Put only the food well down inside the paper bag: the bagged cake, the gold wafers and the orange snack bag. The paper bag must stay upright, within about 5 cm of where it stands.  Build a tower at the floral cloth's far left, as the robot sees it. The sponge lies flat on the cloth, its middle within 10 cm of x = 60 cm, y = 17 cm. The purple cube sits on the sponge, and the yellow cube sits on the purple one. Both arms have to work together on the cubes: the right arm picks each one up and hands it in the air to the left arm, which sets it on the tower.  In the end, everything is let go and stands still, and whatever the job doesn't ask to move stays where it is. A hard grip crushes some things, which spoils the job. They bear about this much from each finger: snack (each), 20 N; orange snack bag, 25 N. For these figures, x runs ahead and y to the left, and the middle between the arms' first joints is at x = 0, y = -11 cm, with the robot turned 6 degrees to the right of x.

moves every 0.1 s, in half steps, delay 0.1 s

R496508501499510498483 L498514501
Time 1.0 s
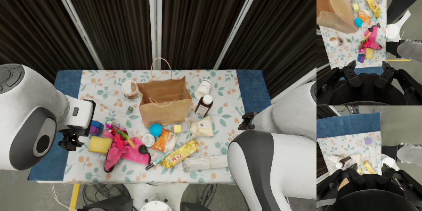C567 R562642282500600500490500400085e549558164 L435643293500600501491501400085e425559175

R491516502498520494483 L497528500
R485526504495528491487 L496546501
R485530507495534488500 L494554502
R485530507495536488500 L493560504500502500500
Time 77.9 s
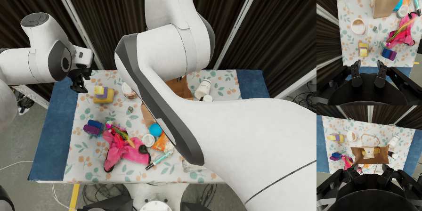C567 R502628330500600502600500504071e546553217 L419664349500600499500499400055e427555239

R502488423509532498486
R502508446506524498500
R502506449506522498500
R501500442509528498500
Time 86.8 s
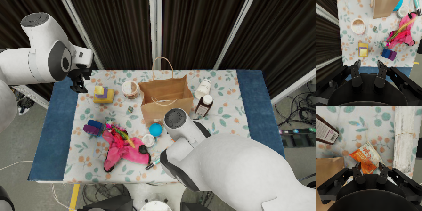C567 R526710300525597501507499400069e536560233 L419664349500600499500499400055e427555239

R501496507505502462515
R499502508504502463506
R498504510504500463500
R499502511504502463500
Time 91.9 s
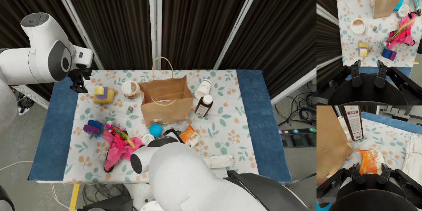C567 R527715302558571539556499417073e522565233 L419664349500600499500499400055e427555239

R500438500482494525500
R501438504478488526500
R502462499476484525500
R501468502476482525500
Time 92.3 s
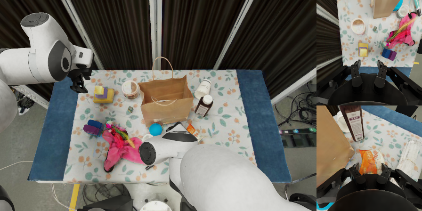C567 R528705302542586530562497421073e536557227 L419664349500600499500499400055e427555239

R498468501478480523500
R500466500476480525500
R500464500476482525500
R497466500478482526500
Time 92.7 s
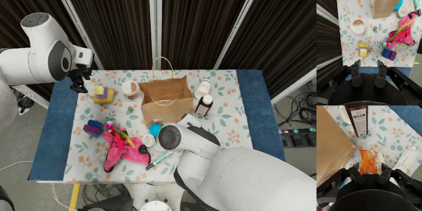C567 R528699301523596518573496431073e545554221 L419664349500600499500499400055e427555239

R497464500476480525500
R497464500476480525500
R503440503479476522500
R506416508482472520500
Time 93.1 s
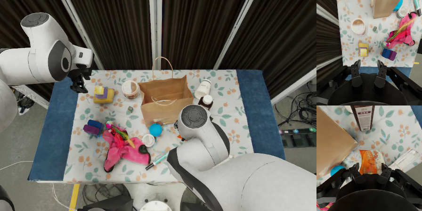C567 R529692301505600504583498444073e551552214 L419664349500600499500499400055e427555239

R511392507489472512500
R512384508494474505500
R513384510498476501500
R516386507497474500500
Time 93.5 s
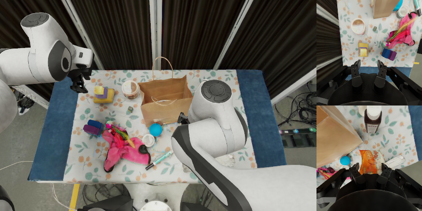C567 R531670302500600499592500461073e559551203 L419664349500600499500499400055e427555239

R518386509498474501500
R516384510498476501500
R514384514500474500500
R512386518499472498500
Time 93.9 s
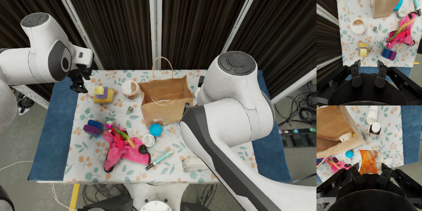C567 R535647304499600497598500480073e564551196 L419664349500600499500499400055e427555239

R493404545497472500500
R476422569497472500500
R465460580497478500500
R463484572497484500500
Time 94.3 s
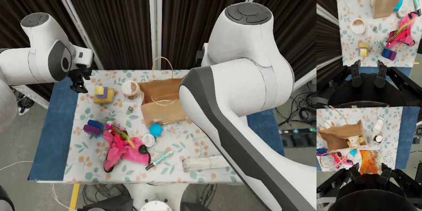C567 R531632316501600496600499499073e560551202 L419664349500600499500499400055e427555239

R468492562498486501500
R481488539500492503500
R471490534498494501500
R458494537498490501500
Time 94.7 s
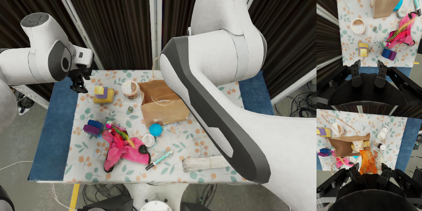C567 R526632325501600494600500506073e551552215 L419664349500600499500499400055e427555239

R442496553497488500500
R462496536497494500500
R467494517496496501500
R464492506496494501500
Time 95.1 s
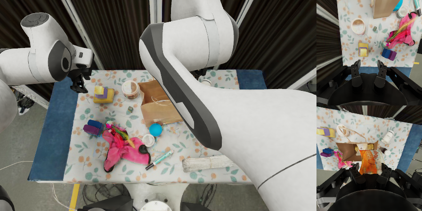C567 R517634332501600492599500512073e544555223 L419664349500600499500499400055e427555239

R452496511494494499500
R457500514
R474496509498498501500
R488488502
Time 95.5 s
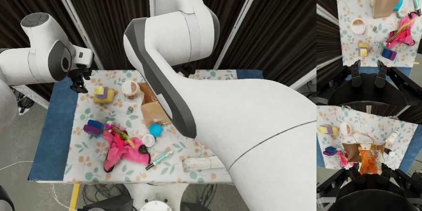C567 R509635334502599489599500515073e540556227 L419664349500600499500499400055e427555239

R486492501
R485494504499498498500
R481494505
R483492504
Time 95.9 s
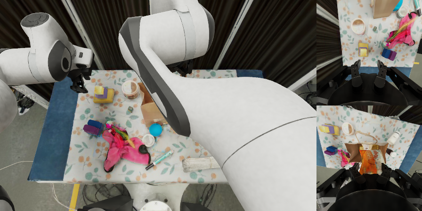C567 R506635334503599487599499516073e539557228 L419664349500600499500499400055e427555239

R486492501498500501500
R486494501
R488494505
R493492504
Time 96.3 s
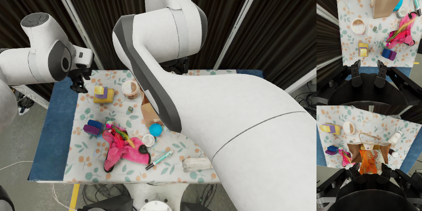C567 R503636335503599486599499516073e537558230 L419664349500600499500499400055e427555239

R497490500
R500490500
R500490500
R500490500
R499492498
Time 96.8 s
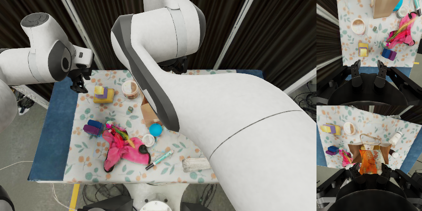C567 R503635335503599486599500516073e537558230 L419664349500600499500499400055e427555239

hold
hold
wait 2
R501528502500498500500
R500556503
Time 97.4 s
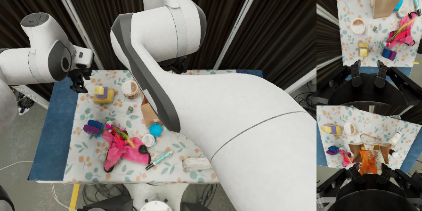C567 R503635335503599486599500517073e537558230 L419664349500600499500499400055e427555239

R500578503
R498576504
R500568503504498502500
R500540503
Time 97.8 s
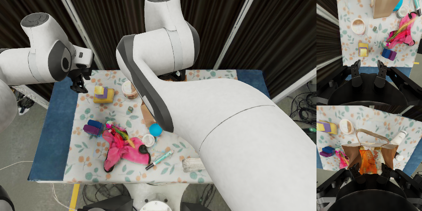C567 R503651335503599487598499517073e535559232 L419664349500600499500499400055e427555239

R500544500
R498552501
R500578503501500502500
R500552503
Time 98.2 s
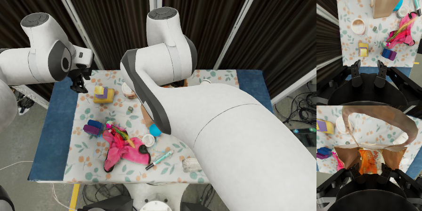C567 R503663335503599488598499518073e535560233 L419664349500600499500499400055e427555239

R500536503
R498530501503500503500
R500548500
R500536500
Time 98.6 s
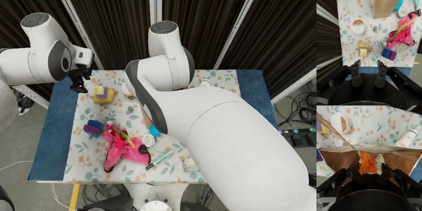C567 R503671335502599489598500517073e533562235 L419664349500600499500499400055e427555239

R498520504
R498514504503500500500
R500524503
R500520500
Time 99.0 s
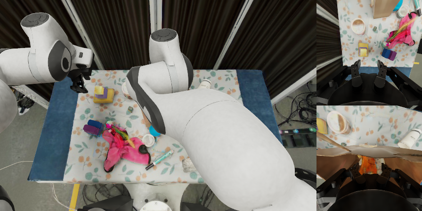C567 R503675335502599490598500517073e532563236 L419664349500600499500499400055e427555239

R500512500
R501510502
R501516502
R500518503503500500500
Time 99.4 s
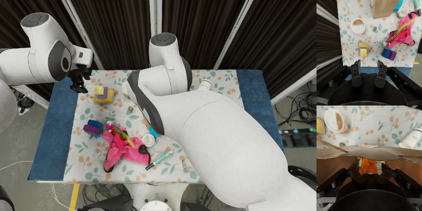C567 R503677335502599490598499517073e532563237 L419664349500600499500499400055e427555239

R498514501
R500506500501500502512
R500502500501500502512
R498500501501500502509
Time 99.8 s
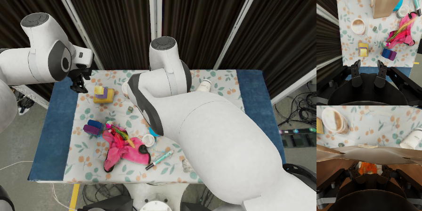C567 R503679335502600492598500517084e531563237 L419664349500600499500499400055e427555239

hold
hold
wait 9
R501474502
R501448504504500502500
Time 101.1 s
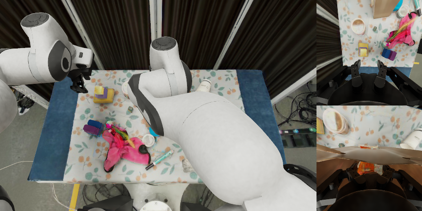C567 R502678335501600492598500517085e533562236 L419664349500600499500499400055e427555239

R501412504508500501500
R503402503507500499500
R500400500504500499500
R500400503
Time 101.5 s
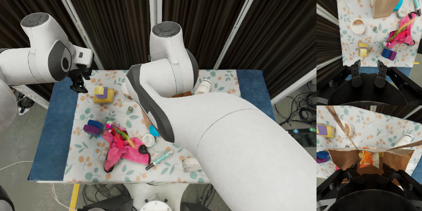C567 R502659336500600497598501518085e537558230 L419664349500600499500499400055e427555239

R501398502502500499500
R503398500
R501402502503500497500
R501406502
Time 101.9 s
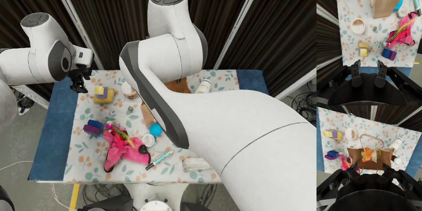C567 R502637337499600499598501518085e541556225 L419664349500600499500499400055e427555239

R500430500
R503450500
R503482503
R501496502
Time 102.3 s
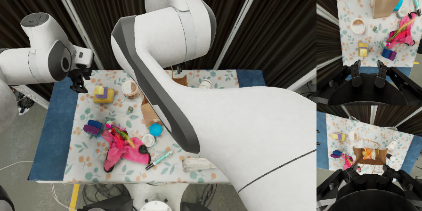C567 R502626337500600500598500518085e542555224 L419664349500600499500499400055e427555239

hold
hold
hold
hold
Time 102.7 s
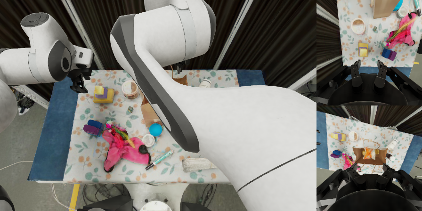C567 R502626337500600500598500518085e542555224 L419664349500600499500499400055e427555239

hold
hold
hold
hold
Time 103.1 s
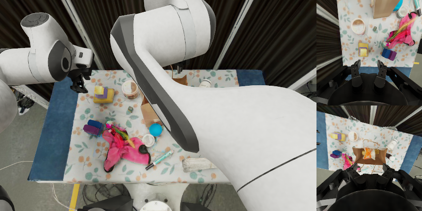C567 R502626337500600500598500518085e542555224 L419664349500600499500499400055e427555239

hold
hold
hold
hold
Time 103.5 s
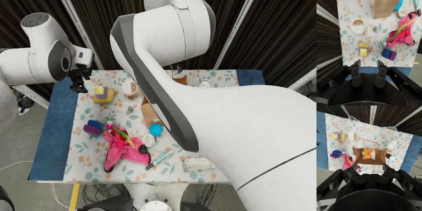C567 R502626337500600500598500518085e542555224 L419664349500600499500499400055e427555239

hold
hold
hold
hold
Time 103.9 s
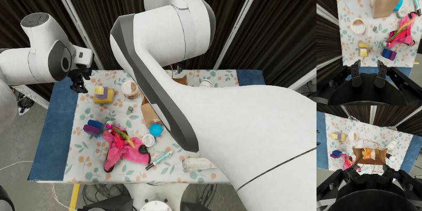C567 R502626337500600500598500518085e542555224 L419664349500600499500499400055e427555239

done
